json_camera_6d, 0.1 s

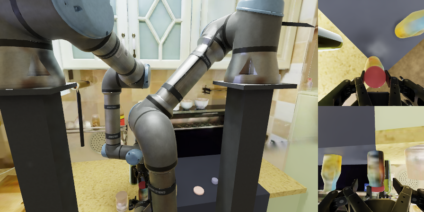R -89 530 897, -3 9 100, -100 1 -3, 88. L -97 484 953, 0 97 23, 82 13 -55, 54. Camera 815, 0 -97 -23
{"right": {"position": [-0.089, 0.530, 0.897], "rotation": [0.016, 0.996, -0.088, -0.999, 0.013, -0.034], "gripper": 0.088}, "left": {"position": [-0.097, 0.484, 0.953], "rotation": [0.568, -0.193, 0.800, 0.823, 0.130, -0.553], "gripper": 0.054}}

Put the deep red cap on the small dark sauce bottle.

{"right": {"position": [-0.089, 0.530, 0.897], "rotation": [0.017, 0.996, -0.089, -0.999, 0.014, -0.034], "gripper": 0.088}, "left": {"position": [-0.097, 0.486, 0.954], "rotation": [0.567, -0.193, 0.801, 0.824, 0.130, -0.552], "gripper": 0.064}}
